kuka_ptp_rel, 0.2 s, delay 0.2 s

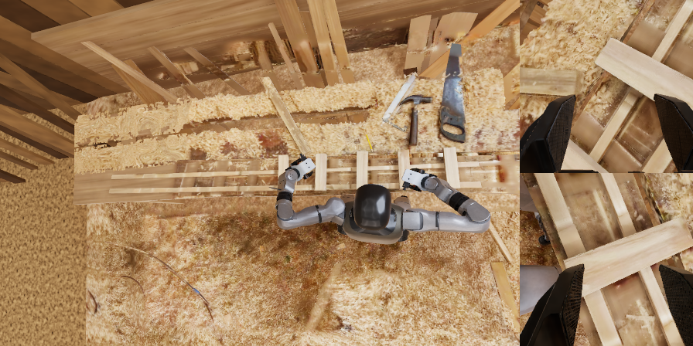R joints -15 -101 37 -47 51 21 15, 171 -129 114, 25 51 -82, 95 -29 11, 53. L joints -77 128 -105 -20 -50 -2 -36, 192 283 143, 44 -30 -84, -78 -60 -19, 58. Camera 5 4 1690, 9 30 -95, 10 -95 -30

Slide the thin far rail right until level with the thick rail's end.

R: PTP_REL {A1 -0.13, A2 0.28, A3 0.05, A4 -0.10, A5 -0.07, A6 0.34, A7 -0.09}
R: GRIP(53.4)
L: GRIP(58.0)
